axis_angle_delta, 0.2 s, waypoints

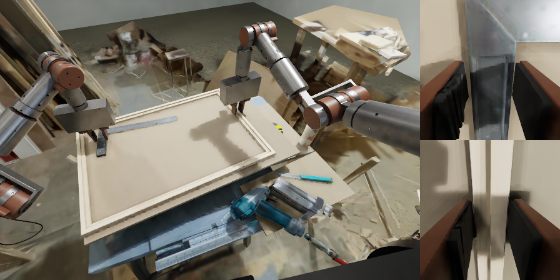R 749 -235 106, 0 -1 -100, 27 -96 1, 23. L 700 285 105, 7 1 -100, 10 -99 -1, 30. Base. Head -11 49. Camera 154 -13 632, 65 -12 -75, -18 -98 0

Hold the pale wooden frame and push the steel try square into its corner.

right position: 0.0 -0.1 0.0; rotation: -0.31 0.38 -0.87 0.2; gripper: 1.6
left position: 0.1 0.8 0.0; rotation: -0.03 0.00 1.00 4.9; gripper: 2.0
base: 0.0 0.0 0.0
head: 0.4 -0.6
